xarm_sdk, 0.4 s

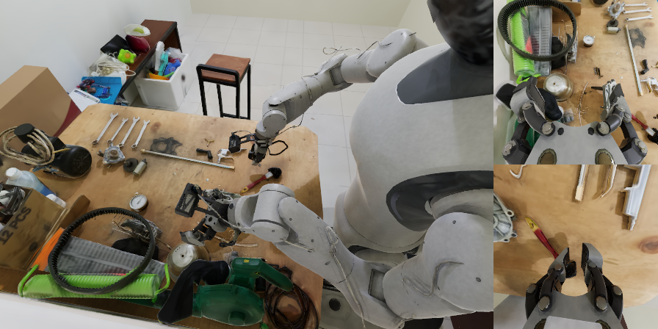R 356 -188 54, 23 13 -97, 15 -98 -10, 22. L 479 137 228, 83 -8 -56, -9 -100 1, 120. Camera 304 355 812, 9 -57 -82, -99 -15 0
right.set_servo_cartesian([355.6, -188.2, 54.5, -174.3, -14.0, 7.1])
right.set_gripper_position(153)
left.set_servo_cartesian([479.4, 137.5, 227.9, 179.5, -56.0, -4.5])
left.set_gripper_position(844)

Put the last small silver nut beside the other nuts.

right.set_servo_cartesian([332.2, -203.1, 54.4, -177.5, -14.6, 8.6])
right.set_gripper_position(154)
left.set_servo_cartesian([479.3, 137.3, 227.6, 179.4, -56.0, -4.5])
left.set_gripper_position(850)
